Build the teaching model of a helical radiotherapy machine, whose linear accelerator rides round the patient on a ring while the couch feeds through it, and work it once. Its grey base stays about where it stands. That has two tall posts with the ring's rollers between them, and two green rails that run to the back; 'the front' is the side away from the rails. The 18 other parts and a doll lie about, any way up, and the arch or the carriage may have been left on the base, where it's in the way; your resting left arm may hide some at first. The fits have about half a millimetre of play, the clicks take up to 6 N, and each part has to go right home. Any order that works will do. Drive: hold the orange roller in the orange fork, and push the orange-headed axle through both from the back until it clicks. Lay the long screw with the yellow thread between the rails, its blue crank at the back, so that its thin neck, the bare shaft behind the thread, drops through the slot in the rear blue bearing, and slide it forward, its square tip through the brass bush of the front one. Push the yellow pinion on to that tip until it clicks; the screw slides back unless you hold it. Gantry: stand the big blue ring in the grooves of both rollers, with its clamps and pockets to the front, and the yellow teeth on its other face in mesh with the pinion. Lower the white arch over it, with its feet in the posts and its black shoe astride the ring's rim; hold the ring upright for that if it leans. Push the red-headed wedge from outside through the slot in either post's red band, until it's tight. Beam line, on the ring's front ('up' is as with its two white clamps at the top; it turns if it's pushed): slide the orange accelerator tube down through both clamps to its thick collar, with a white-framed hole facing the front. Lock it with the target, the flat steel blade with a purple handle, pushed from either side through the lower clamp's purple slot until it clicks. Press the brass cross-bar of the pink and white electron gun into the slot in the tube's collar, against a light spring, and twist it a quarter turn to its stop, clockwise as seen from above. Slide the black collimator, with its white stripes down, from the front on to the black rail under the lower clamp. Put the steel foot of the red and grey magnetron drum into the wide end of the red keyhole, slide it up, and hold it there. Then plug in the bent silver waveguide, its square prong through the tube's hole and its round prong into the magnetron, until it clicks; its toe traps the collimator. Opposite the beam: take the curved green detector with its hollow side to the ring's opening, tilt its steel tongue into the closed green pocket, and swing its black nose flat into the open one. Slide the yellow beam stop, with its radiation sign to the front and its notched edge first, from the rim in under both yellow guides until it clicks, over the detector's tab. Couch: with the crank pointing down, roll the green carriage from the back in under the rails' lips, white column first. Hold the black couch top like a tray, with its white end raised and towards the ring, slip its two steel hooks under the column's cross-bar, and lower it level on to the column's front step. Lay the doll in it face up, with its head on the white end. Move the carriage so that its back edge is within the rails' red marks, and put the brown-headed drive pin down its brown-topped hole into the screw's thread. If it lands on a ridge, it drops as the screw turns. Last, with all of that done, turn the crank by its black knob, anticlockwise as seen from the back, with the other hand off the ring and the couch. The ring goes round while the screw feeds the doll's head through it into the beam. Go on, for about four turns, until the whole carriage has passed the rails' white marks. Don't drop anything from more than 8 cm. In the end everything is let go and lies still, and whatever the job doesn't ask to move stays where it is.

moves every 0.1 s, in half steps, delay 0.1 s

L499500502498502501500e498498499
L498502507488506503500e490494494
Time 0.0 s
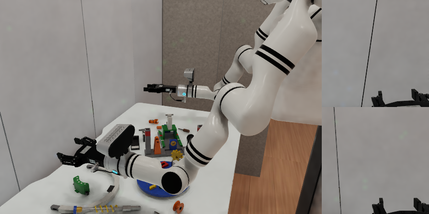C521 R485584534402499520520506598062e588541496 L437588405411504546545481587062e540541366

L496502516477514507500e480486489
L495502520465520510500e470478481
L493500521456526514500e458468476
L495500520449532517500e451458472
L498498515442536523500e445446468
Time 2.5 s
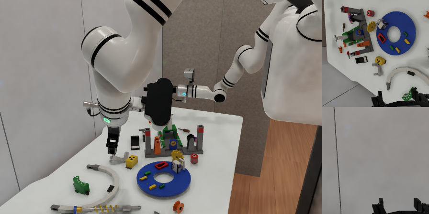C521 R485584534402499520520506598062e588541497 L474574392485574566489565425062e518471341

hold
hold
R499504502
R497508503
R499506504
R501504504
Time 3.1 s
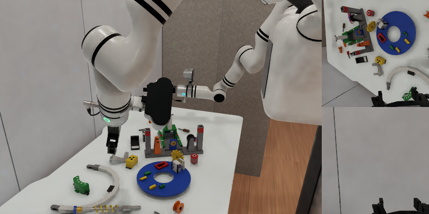C521 R485584534402500520520506598062e589541497 L474574392485574566489565425062e518471341

hold
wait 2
R499500502500500500500e501500502
R496500509e501498504
R493498519499504498500e500496508
R487496529499506496500e501494512
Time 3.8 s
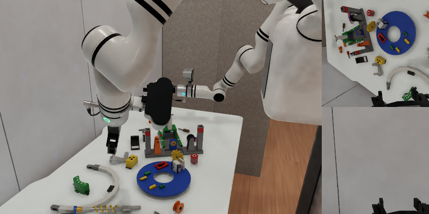C521 R484585536402501521521506598062e589541499 L474574392485574566489565425062e518471341

R484492538497506497500e501492518
R482490549496508495500e502490522
R477488550496508495500e503488526
R474484549494508493500e509488531
R472484547493508491500e517486539
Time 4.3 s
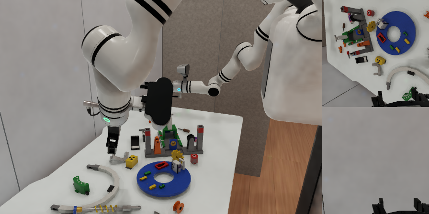C521 R479583547404507527528508596062e589538503 L474574392485574566489565425062e518471341

R474484549493508490500e520484542
R479486545490506488500e513480538
R478486539490504488500e508476537
R477486529490502486500e506474536
R478486517489500482500e509472539
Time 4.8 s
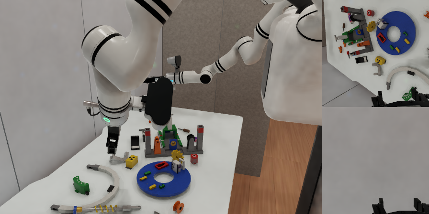C521 R474581555407519530533512594062e591534511 L474574392485574566489565425062e518471341

R479482500489496482500e511470540
R487486489488494480500e511468539
R493494477489490476500e511466539
R502496462489486474500e512462536
R511494451492484473500e514462534
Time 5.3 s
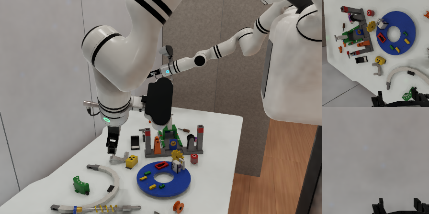C521 R470580552411539522530515594062e594526520 L474574392485574566489565425062e518471341

R520496438490482472500e514462534
R535502434498478469500e515460531
R550504428495478468500e514458529
R563506422498474465500e514458527
R579512426500474463500e515458525
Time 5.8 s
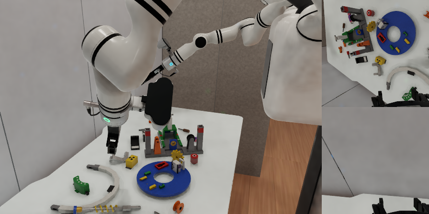C521 R481582532425566501514514598062e597515529 L474574392485574566489565425062e518471341

R590512427500474465500e515458523
R597508431502474464500e514458521
R608510441506474463500e514460519
R614508449507472465500e515462517
R617506457507474467500e515464515
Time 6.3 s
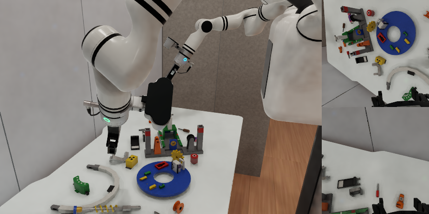C521 R504585516448585489496510599062e601507533 L474574392485574566489565425062e518471341

R616504467507476467500e513466511
R614504476510478468500e511470509
R603500483509480473500e510472507
R592496489508482477500e510476507
R579496494507486479500e510480506
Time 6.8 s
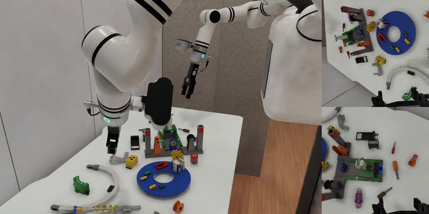C521 R534586508477597488477507597062e604499536 L474574392485574566489565425062e518471341

R566496498506488484500e507484504
R546496500505492488500e505488503
R527498501502496493500e502492501
R510498499e500496500
hold
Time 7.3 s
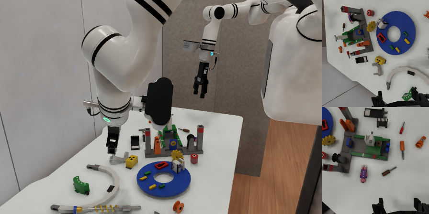C521 R544585508487599490472506596062e605496537 L474574392485574566489565425062e519471341

hold
hold
hold
L519508495507490488479
L541516491512482476479
L553530487514476469486
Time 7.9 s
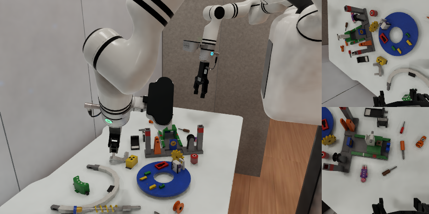C521 R544585508487599490472506596062e605496537 L476575392486572567496568426050e519472340

L552536492514476469500
L553540496515476471500
L553538497515474471500
L553538497514474469500
L551538498515474471500
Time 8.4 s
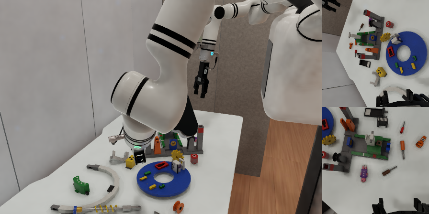C521 R544585508487599490472506596062e605496537 L489583390488566574532573440042e520480334

L548538501515474473500
L549538499515472471500
L548534499515472471500
L546532500515472471500
L543532498515472473500
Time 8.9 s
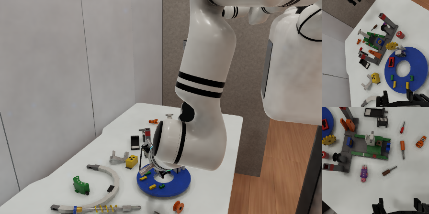C521 R544585508487599490472506596062e605496537 L499591390484560579561568460042e523490330

L541530499516472475500
L541530499515470473500
L539528497515470473500
L536528496516470475500
L534528497516470477500
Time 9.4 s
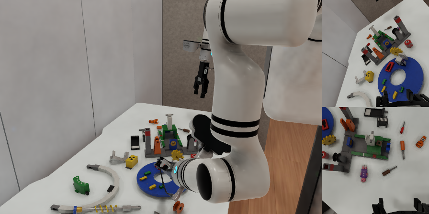C521 R544585508487599490472506596062e605496537 L507597389477554581580557484042e527499325

L534526495514468475500
L531526493514468475500
L529524492514468477500
L526524490514468477500
L526524489514468477500
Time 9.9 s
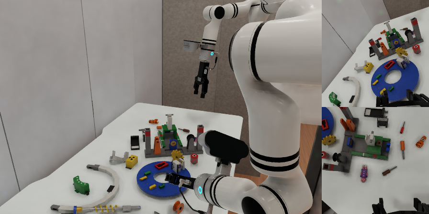C521 R544585508487599490472506596062e605496537 L513603387465550579590540514042e535509321

L523524487515468479500
L521526488515466479500
L521526486515466479500
L518528484514466482500
L516528483514466482500
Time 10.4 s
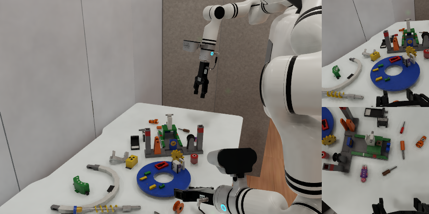C521 R544585508487599490472506596062e605496537 L517610382450548572586519547042e545519319

L515528487512468482500
L511524489509474487500
L510520491509480489500
L507512494507486494500
L504510499505490495500
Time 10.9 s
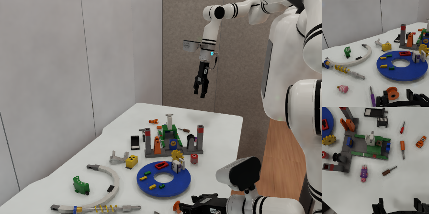C521 R544585508487599490472506596062e605496537 L519615379442549565577506564042e552524319

L502512499505488495500
L501516496505488495500
L503516497505488495500
L501512498503490497500
L502506501
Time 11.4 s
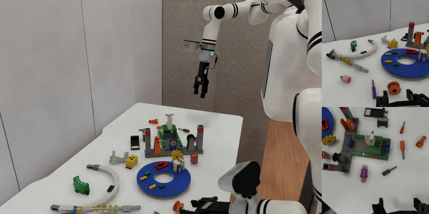C521 R544585508487599490472506596062e605496537 L519618378438549561570501571042e555527320

hold
hold
hold
L489508513499500498500
L480518524498500494500
L475518530
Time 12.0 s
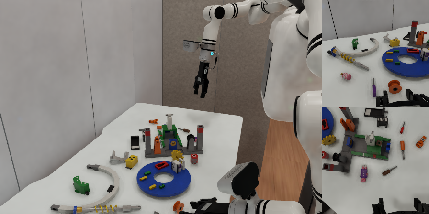C521 R544585508487599490472506596062e605496537 L518620380438551559569499573042e555529321

L478516527
L485514519
L488510516
L494504510500502500460
L498502507501502502460
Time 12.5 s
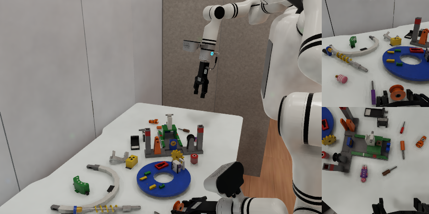C521 R544585508487599490472506596062e605496537 L514623384438551560569499572029e552530324

L501500502500500500472
L502500501500500500472
L502500499500500500472
L499482498
L501464502
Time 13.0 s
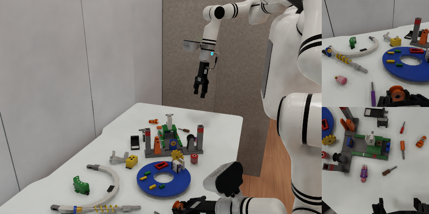C521 R544585508487599490472506596062e605496537 L514622384438551560569499572029e552529323

L497442497
L495428495
L494454493
L492484494
L497498497
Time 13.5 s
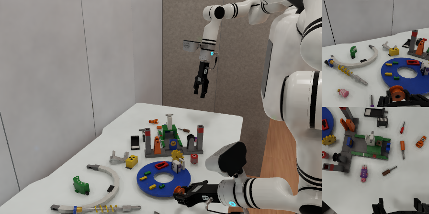C521 R544585508487599490472506596062e605496537 L514611384438551560569499572029e549521318

hold
hold
L502476516498512501490
L507452533498522499490
L496456553498524499490
L486474562498522501490
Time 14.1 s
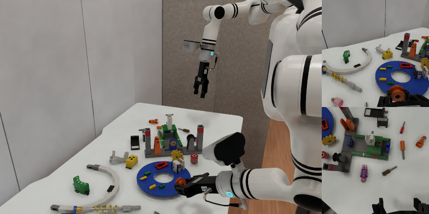C521 R544585508487599490472506596062e605496537 L515605390446552566577499564029e543516318

L485482571500520500490
L491488548500514500490
L491490550500514500490
L488494560498516501490
L484488577500518500490
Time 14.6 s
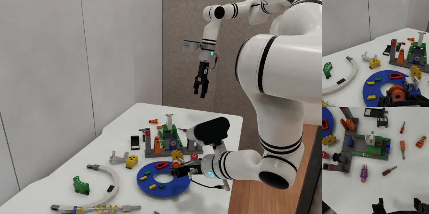C521 R544585508487599490472506596062e605496537 L513603403455553572584500554029e535512323

L492492552502512499490
L494492554502512499490
L493496562500514500490
L485490581502518501490
L492494552500512500490
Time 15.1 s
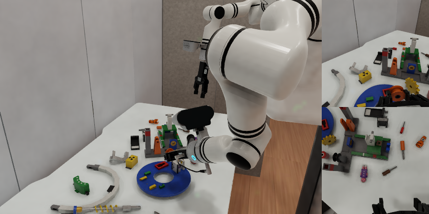C521 R544585508487599490472506596062e605496537 L509601420465553577591499542029e527511331

L492494552501512502490
L493498562502514499490
L487494579502518501490
L494496554501514502490
L492496554502514501490
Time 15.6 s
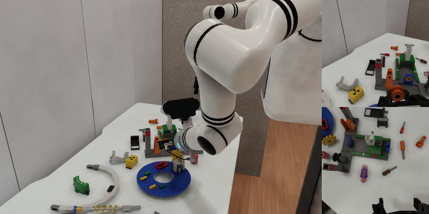C521 R544585508487599490472506596062e605496537 L507600432473552581594499533029e521510340

L489502563502516499490
L486498575501520504490
L494496552501514502490
L495502541501512502490
L494508537501512502490
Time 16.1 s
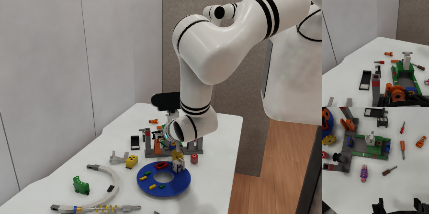C521 R544585508487599490472506596062e605496537 L503600445482552584597498522029e517510351

L492504540503514503490
L495502535502512501490
L495506526501508502490
L496506522
L498508515500504500490
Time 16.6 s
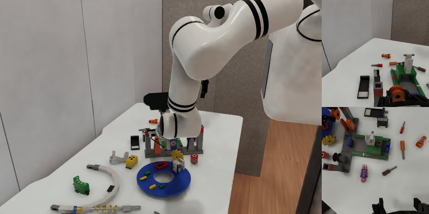C521 R544585508487599490472506596062e605496537 L501602452488551585599499515029e516511360

L499506513
L499506511
L499508511
L496510509
L500506508
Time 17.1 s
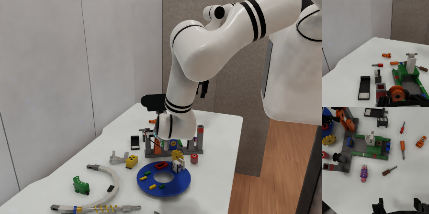C521 R544585508487599490472506596062e605496537 L499604454489551585599499514029e516512363

L501502504
hold
hold
L504502501
L506502500
L504502501
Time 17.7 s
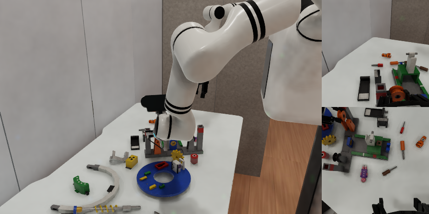C521 R544585508487599490472506596062e605496537 L499604455489551585599499513029e517513364

L504502501
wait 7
L499506498
L499510498501498502490
L499510498
L502510499
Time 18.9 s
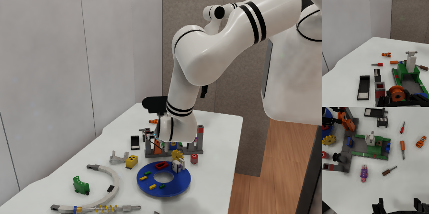C521 R544585508487599490472506596062e605496537 L500606455488551585599500514029e517514363

L498508501
L498510501
L499510498
L501510498
L501510496
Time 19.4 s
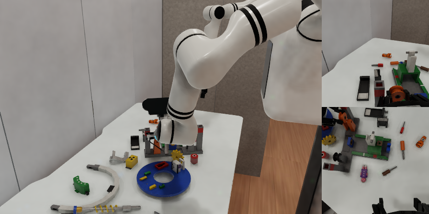C521 R544585508487599490472506596062e605496537 L500606455488549586599500514029e518516364

L501510496
L501510496
L501510496
L501510496
L501510496
L501510496
L501510496
L501510496
L501510496
L501510496
L501502498
L500496500498502499490
hold
L496494501
L496496499
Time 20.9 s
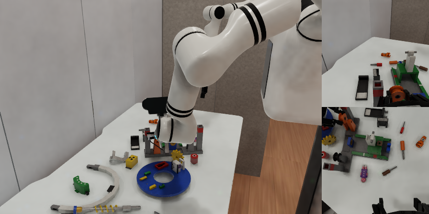C521 R544585508487599490472506596062e605496537 L500606455489550586599499514029e518515364

L496498499
L496498499
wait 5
L500504500
L502506499
L504506501
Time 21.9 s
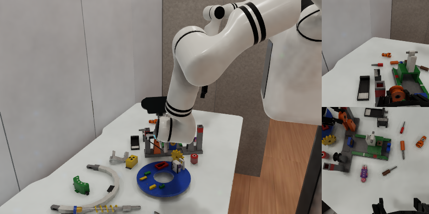C521 R544585508487599490472506596062e605496537 L499606455488550586599500514029e517515364

L506506500
L502504499
hold
L502502501
L503502503
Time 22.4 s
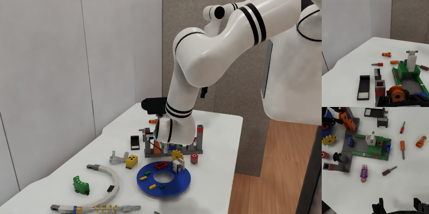C521 R544585508487599490472506596062e605496537 L499606455489550586599499513029e518515364

L503502503
L502500501
L502500499
hold
L499500498
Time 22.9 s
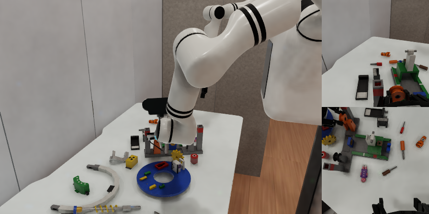C521 R544585508487599490472506596062e605496537 L500607455489550586599499513029e518516364

L498498499
L498498499
L495498497
L494500500
L494500502
L499502502
L503500503
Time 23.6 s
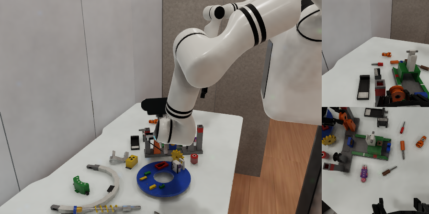C521 R544585508487599490472506596062e605496537 L499607455489550586599499514029e518516364

L503500503
L503500503
hold
L504500501
L504500501
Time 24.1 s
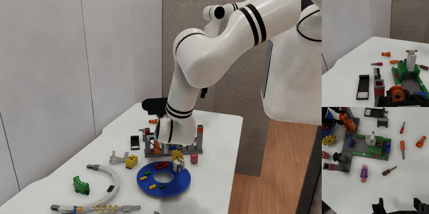C521 R544585508487599490472506596062e605496537 L500607455489550586599500513029e518516365

L502498499
L498502499
L496506501
L498506501
hold
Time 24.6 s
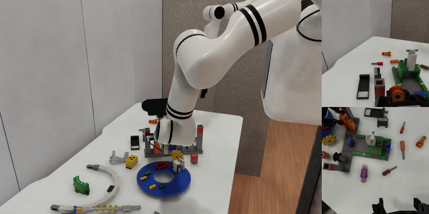C521 R544585508487599490472506596062e605496537 L500608455489550586599499514029e518516365

hold
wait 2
L500506500
L500512500
L500512500
L502514501
